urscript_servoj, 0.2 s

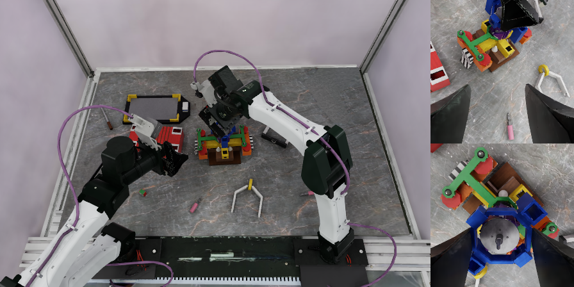R joints 40 118 107 -50 -6 -9, 362 13 147, 32 39 -86, 77 -64 0, 64. L joints -24 41 33 -12 16 -12, 235 142 211, 72 -62 -32, -55 -78 28, 60. Camera -172 6 956, 50 3 -86, 1 -100 -3
servoj([0.6971, 2.0525, 1.8617, -0.8682, -0.0979, -0.1542]) # right
rq_move(61) # right
servoj([-0.4125, 0.7150, 0.5763, -0.2082, 0.2865, -0.2029]) # left
rq_move(74) # left

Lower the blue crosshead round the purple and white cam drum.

servoj([0.7008, 2.0612, 1.8592, -0.8666, -0.0952, -0.1519]) # right
rq_move(104) # right
rq_move(75) # left
